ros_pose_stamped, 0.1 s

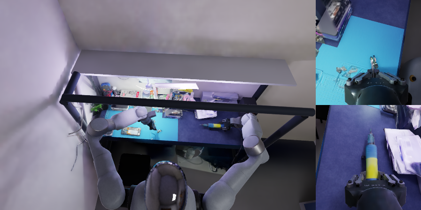R 624 -430 42, 28 46 -84, 95 -1 31, 34. L 561 77 32, 6 -37 -93, -96 -27 5, 3. Camera -100 19 1361, 56 4 -83, 7 -100 0
right_pose: {position: {x: 0.6243, y: -0.4297, z: 0.0418}, orientation: {x: -0.657, y: -0.700, z: -0.274, w: 0.055}}
right_gripper: {position: 0.0341}
left_pose: {position: {x: 0.5605, y: 0.0772, z: 0.0315}, orientation: {x: 0.786, y: -0.588, z: 0.137, w: 0.134}}
left_gripper: {position: 0.0034}

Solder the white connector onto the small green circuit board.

right_pose: {position: {x: 0.6250, y: -0.4319, z: 0.0364}, orientation: {x: -0.655, y: -0.701, z: -0.276, w: 0.057}}
right_gripper: {position: 0.0000}
left_pose: {position: {x: 0.5605, y: 0.0771, z: 0.0316}, orientation: {x: 0.785, y: -0.589, z: 0.137, w: 0.133}}
left_gripper: {position: 0.0000}
